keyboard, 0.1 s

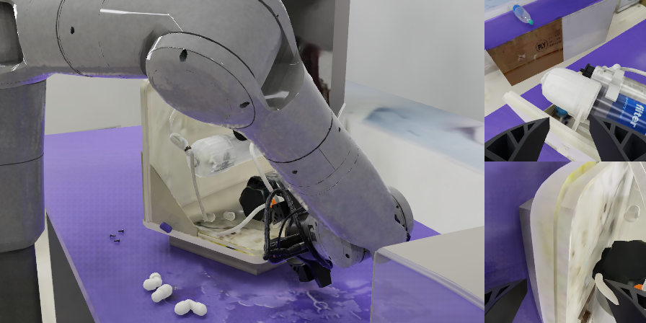R 78 417 898, -31 47 82, -36 -86 36, 61. L 20 125 1201, 65 75 -12, -17 0 -98, 43. Camera 468, 0 31 95, 100 -1 0

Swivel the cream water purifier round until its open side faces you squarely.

R> x1 L> f1 q3 l2 x1
